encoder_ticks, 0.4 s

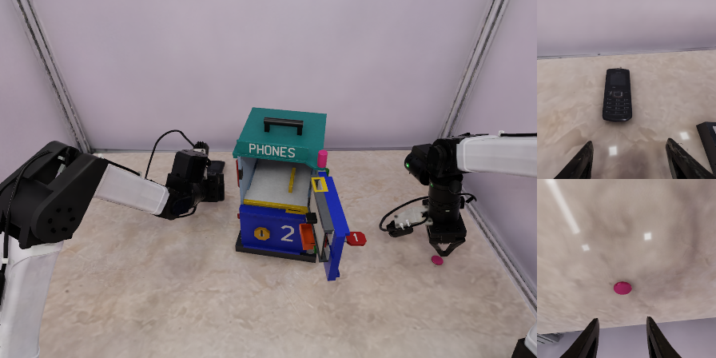R joints 12 105 73 -63 14 -67, 308 -377 63, -5 -25 -97, 98 -18 0, 45. L joints -29 126 74 21 -17 -15, 527 161 61, 85 -15 -50, -13 -99 7, 70. Camera -174 19 664, 76 -2 -65, -2 -100 0
2184,3238,2876,1329,2207,1286,45,1719,3480,2894,2282,1858,1882,70

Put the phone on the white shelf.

2184,3238,2876,1329,2207,1286,45,1738,3548,2962,2285,1851,1928,71
